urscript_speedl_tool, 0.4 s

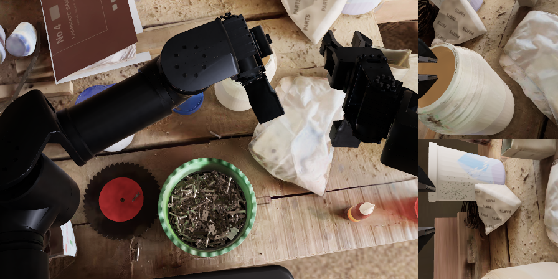R 247 630 382, 3 50 86, -100 0 3, 44. L 87 693 399, 21 84 49, -89 38 -26, 15. Camera 898, 0 96 29, 100 0 0

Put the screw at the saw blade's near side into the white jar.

speedl(in_tool([0.000, 0.000, 0.000, 0.00, 0.00, 0.00]), a=5) # right
rq_move(147) # right
speedl(in_tool([-0.004, -0.005, -0.037, 0.00, 0.00, 0.00]), a=5) # left
rq_move(215) # left
